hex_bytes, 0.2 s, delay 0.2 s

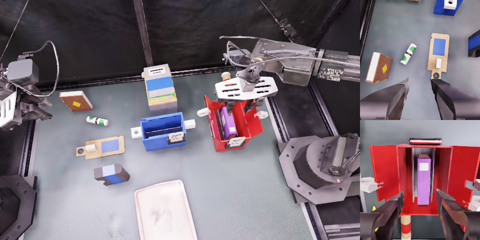R 161 576 309, 0 100 -1, -99 -1 -15, 42. L -351 532 290, 40 91 13, 30 0 -95, 27. Camera 732, 0 90 44, 100 0 0

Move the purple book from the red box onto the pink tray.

8017FE8728118068023898008008008008008007EC
